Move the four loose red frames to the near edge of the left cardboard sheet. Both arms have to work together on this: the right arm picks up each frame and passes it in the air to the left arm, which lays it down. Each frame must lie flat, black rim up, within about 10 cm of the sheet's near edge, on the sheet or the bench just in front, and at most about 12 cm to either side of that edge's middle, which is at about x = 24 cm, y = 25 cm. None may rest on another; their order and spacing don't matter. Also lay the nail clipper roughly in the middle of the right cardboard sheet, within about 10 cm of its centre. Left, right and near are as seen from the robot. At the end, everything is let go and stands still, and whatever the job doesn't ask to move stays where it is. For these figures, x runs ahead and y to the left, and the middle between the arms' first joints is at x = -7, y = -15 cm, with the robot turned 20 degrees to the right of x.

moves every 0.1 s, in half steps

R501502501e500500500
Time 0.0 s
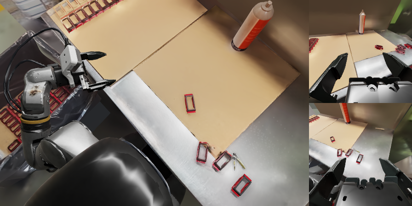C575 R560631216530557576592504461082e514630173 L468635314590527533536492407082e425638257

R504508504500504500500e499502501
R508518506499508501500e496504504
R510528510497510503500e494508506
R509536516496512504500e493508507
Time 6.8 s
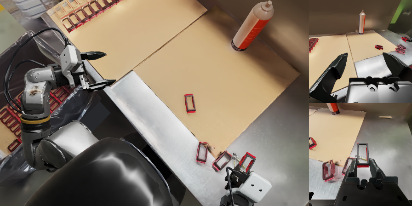C575 R561658246543562566583502444027e513641187 L468635314590527533536492407082e425638257

R450462644519434471490e541510544
R428458645516426465490e543508548
R407462638511420459490e544504549
R389468622507416455490e544500552
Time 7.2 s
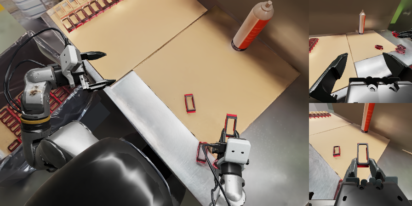C575 R548649275517544588598484490027e523642196 L468635314590527533536492407082e425638257

R379480602501416452490e541496549
R378492577497418450490e536494546
R385504554493426452490e531492542
R403514534493438457490e525492535
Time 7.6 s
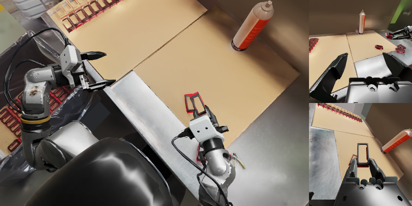C575 R528646288486545588583457535027e529641204 L468635314590527533536492407082e425638257

R425516519494452464490e519492526
R452512510496468476490e511494517
R474506505499484487490e504498510
R490502504500494494490
